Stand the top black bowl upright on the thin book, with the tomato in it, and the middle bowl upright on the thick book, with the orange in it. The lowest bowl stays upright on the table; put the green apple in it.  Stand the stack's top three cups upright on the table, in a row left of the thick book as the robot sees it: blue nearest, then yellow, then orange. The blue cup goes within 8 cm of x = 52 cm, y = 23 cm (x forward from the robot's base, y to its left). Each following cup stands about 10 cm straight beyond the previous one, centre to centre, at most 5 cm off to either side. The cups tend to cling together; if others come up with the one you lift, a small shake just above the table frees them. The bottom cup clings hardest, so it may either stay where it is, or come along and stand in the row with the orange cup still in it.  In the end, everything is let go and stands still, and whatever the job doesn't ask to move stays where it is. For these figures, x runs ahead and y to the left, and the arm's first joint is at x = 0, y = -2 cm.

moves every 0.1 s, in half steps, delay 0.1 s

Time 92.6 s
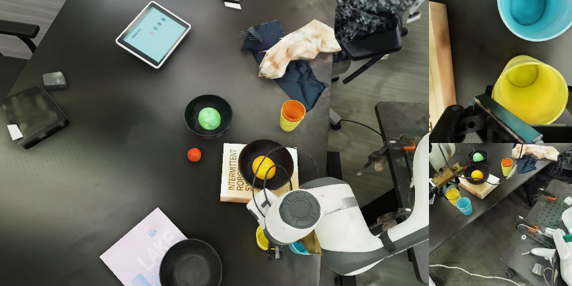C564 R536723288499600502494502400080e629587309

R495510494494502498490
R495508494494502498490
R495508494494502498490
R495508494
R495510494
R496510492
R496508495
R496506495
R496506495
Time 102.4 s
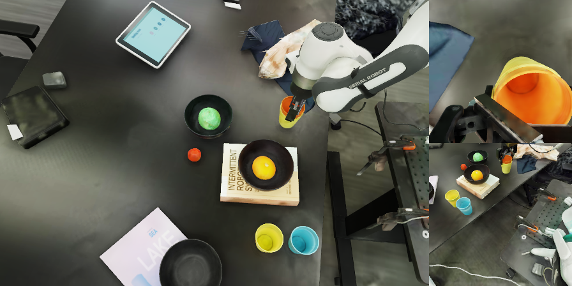C564 R562719389497600500461499408080e636573346

R514486495500498493490
R512486497500498493490
R512486497500498493490
R512486497500498493490
R512486497500498493490
R512486497500498493490
R510486497500498493490
R507488498
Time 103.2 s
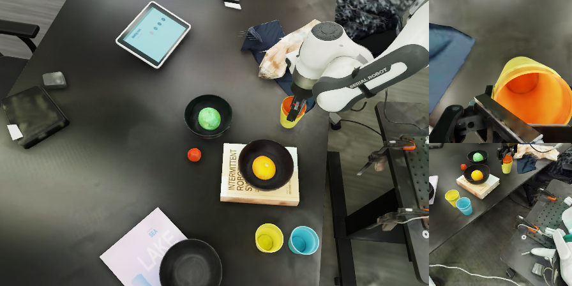C564 R563718389499600500462500407080e637572346

R503492500
hold
hold
hold
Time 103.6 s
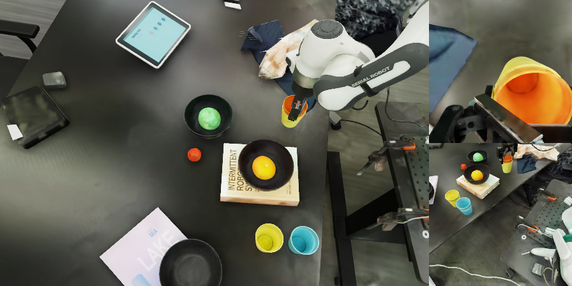C564 R564717389500600500463500407080e637572346

hold
hold
hold
hold
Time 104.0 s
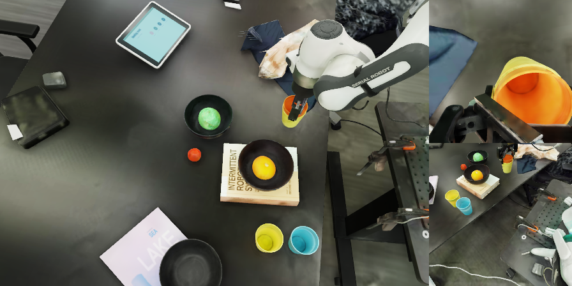C564 R564717389501600500462500407080e637572346

hold
hold
R497478498
R497454498
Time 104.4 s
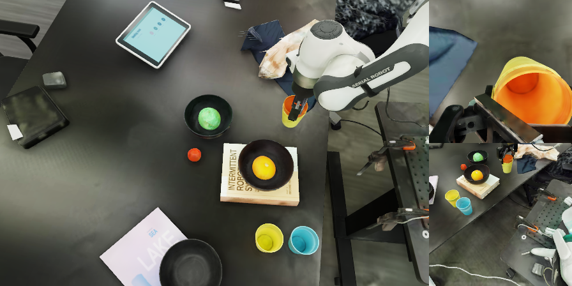C564 R564717389501600500462500408080e638571345

R490414483
R484384471499498502490
R467374431499494502490
R450374396499490502490
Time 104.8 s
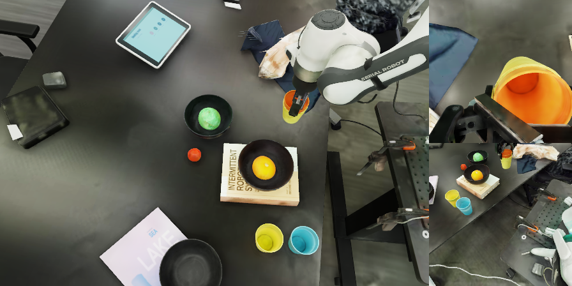C564 R561703386501600501463501407080e643567343

R435410363499488502490
R423446344499486502490
R414480337500484500490
R410500339500484500490
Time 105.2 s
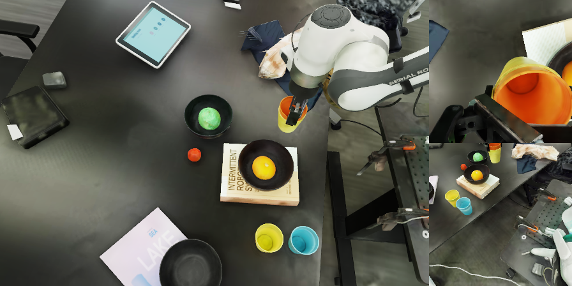C564 R551689363500600500469500405080e649563337

R403510342501484498490
R399516344501484498490
R393520345503484500490
R392522343503484500490
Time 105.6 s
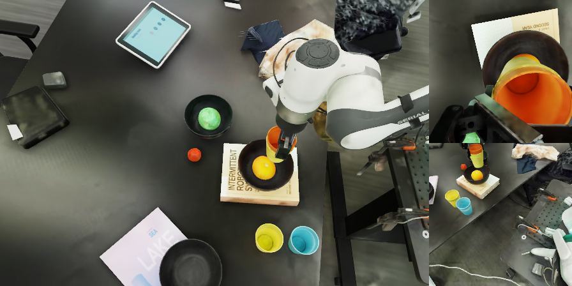C564 R540687337500600499477499403080e644566331

R390522342501484498490
R390522339501484498490
R387536340501484498490
R387552340501486498490
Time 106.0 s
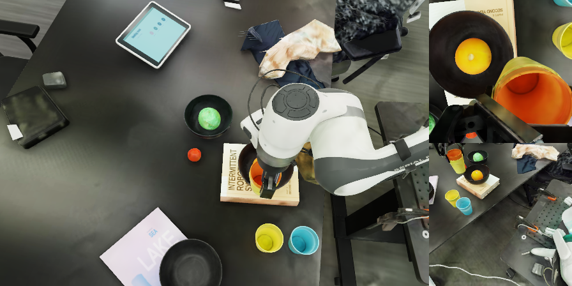C564 R527687312500600500485500401080e636574323

R395596356501486498490
R402636373500488500490
R422668410498490499490
R440682443498494499490
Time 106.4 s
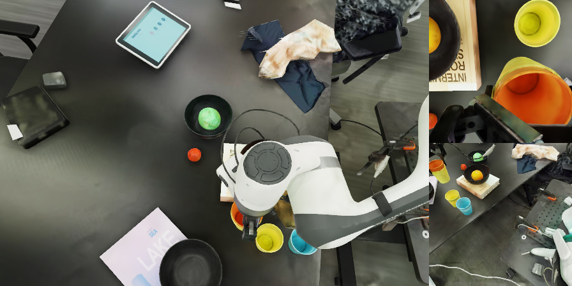C564 R516698292500600501492501400080e626589315

R453662470
R459636482
R465600484494500505490
R468574486494500505490
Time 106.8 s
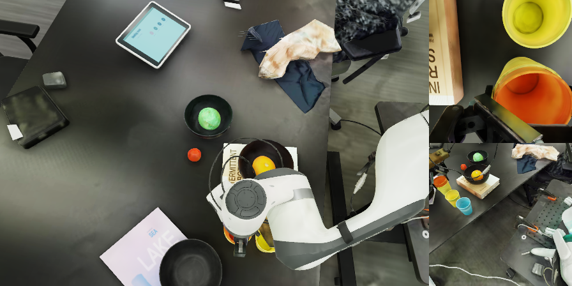C564 R514719290503600503493504400080e619603312

R472548487494500505490
R475534487492500507490
R478526489491500506490
R481526489492500504490
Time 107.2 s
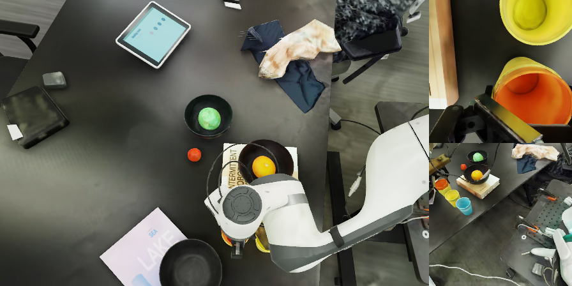C564 R513721290502600504494504400080e618606312

R483526490492500504490
R486528489492500504490
R486528489492500504490
R486528489492500504490
R486528489492500504490
R486528489492500504490
R486528489492500504490
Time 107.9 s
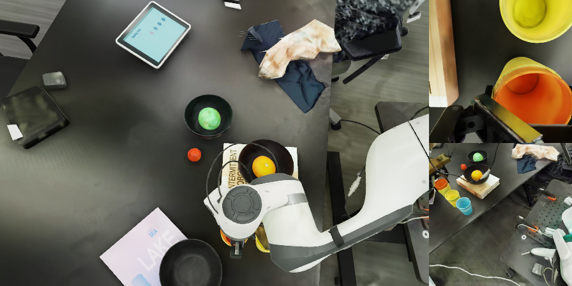C564 R512721290501600503493503400080e617607312

R489526492493500502490
R490520493
R494510495
R495504494
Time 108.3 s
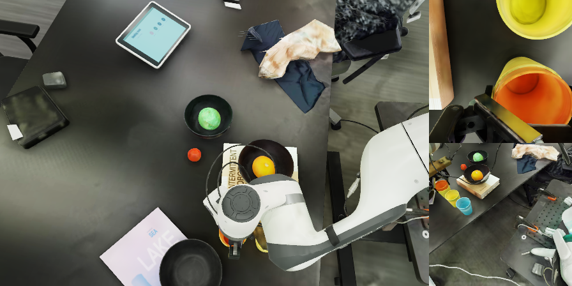C564 R511724289500600501493501400080e617609313

R498504493
R499504494
R499504494
R501504496
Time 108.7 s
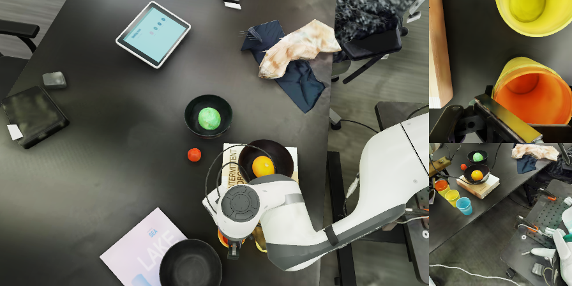C564 R511724289500600501493501400080e616609313

R501502496497500500514
R501502496497500500510
R501500496497500500510
R501500496497500500505
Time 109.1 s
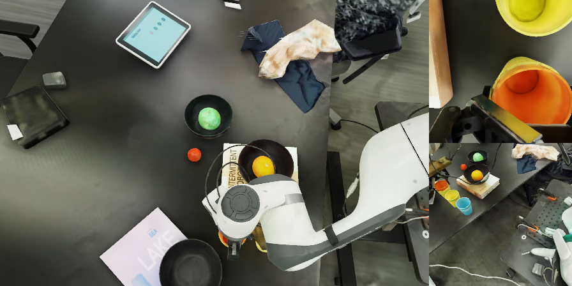C564 R510724289500600501493501400090e616609313

R502482497
R504464495
R502428501
R502396507500502500500
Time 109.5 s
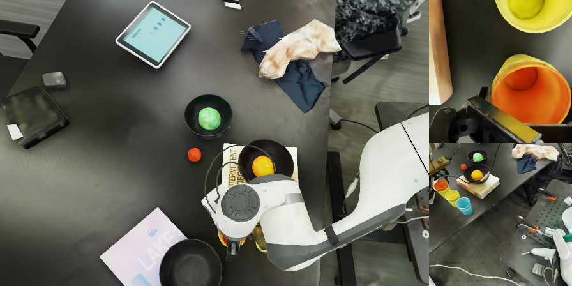C564 R509722289498600501493501400090e617608313

R483412560506518512500
R468440611511532523500
R458480655516542532500
R454508674520548537500
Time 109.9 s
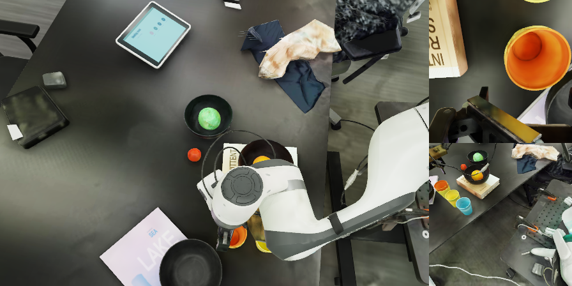C564 R500711300487599504480502402090e618604315

R451520678520550540473
R448522672519550541473
R441522668521550543475
R435522666521550543486
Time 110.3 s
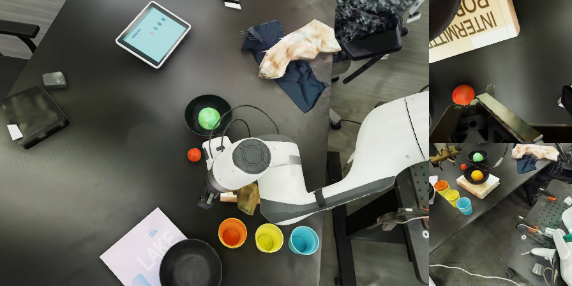C564 R490714328469593518455503411068e616605317

R433522659521550543495
R427520653522548544500
R432528619518538536500
R440536588516526529500
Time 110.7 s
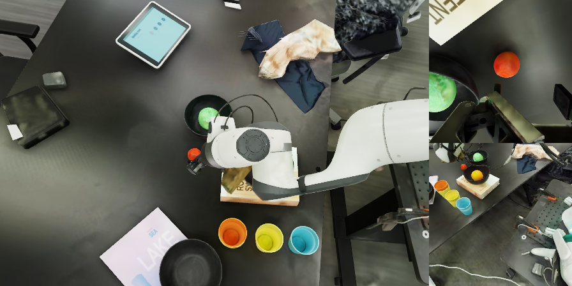C564 R482718352459584536433499426063e614615317

R457540545511514518500
R469538522508506513500
R478522509504502508500
R484506508504502505500
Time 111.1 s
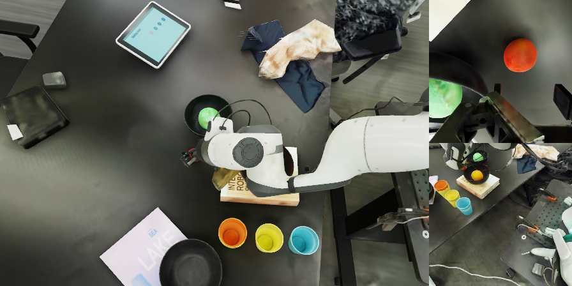C564 R478725357456580542429497430063e612626318

R487492511
R489486512
R492488514
R495490514
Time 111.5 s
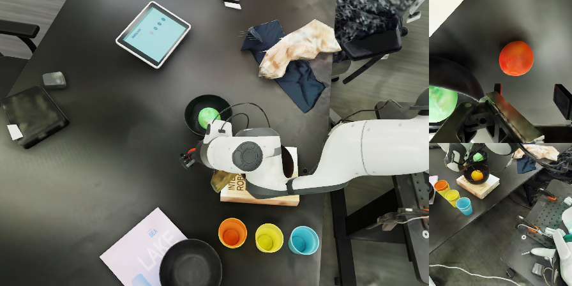C564 R477725356455579542429497429063e612628318

R497492515
R498494513
R498494513
R498494513
R498494513
R496492512
R497494510
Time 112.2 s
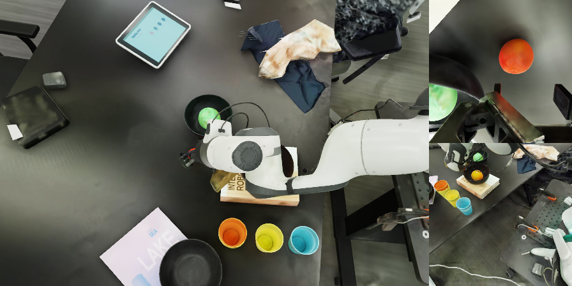C564 R477725357455578542429497430063e612628318

R498496506
R499498504
hold
R502500504
R502500504
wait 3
R503516502496500495500
R506532502493500490500
R510552500491500486500
